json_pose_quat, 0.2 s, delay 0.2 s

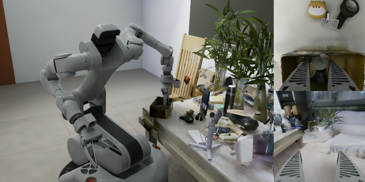R 336 -267 174, 93 -2 -38, -2 -100 0, 119. L -69 566 55, 0 1 -100, 47 -88 -1, 63. Base. Camera 1149 -857 846, -69 64 -34, 68 73 0
{"right": {"position": [0.336, -0.267, 0.174], "rotation": [0.004, 0.830, -0.009, 0.557], "gripper": 0.119}, "left": {"position": [-0.069, 0.566, 0.055], "rotation": [0.003, -0.970, -0.241, -0.002], "gripper": 0.063}, "base": [0.000, 0.000, 0.000]}

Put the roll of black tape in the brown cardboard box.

{"left": {"position": [-0.052, 0.567, 0.102], "rotation": [0.001, -0.972, -0.234, 0.000], "gripper": 0.064}}
